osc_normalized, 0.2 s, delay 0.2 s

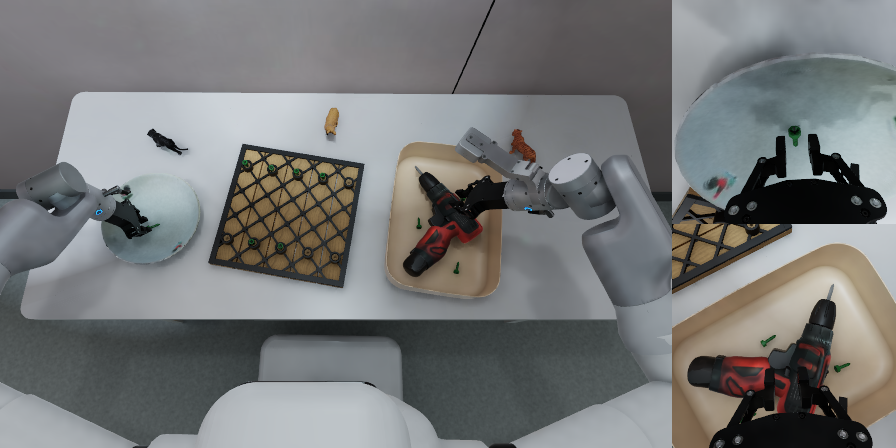R 439 -267 172, 29 41 -87, 81 -58 0, 21. L 427 427 38, 6 -13 -99, 90 44 0, 20. Camera 138 -9 909, 32 -1 -95, 0 -100 1

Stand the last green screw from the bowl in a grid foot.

[0.000, 0.000, 0.000, 0.000, 0.000, 0.000, 0.43, 0.005, 0.003, -0.015, 0.007, 0.001, -0.003, 0.43]
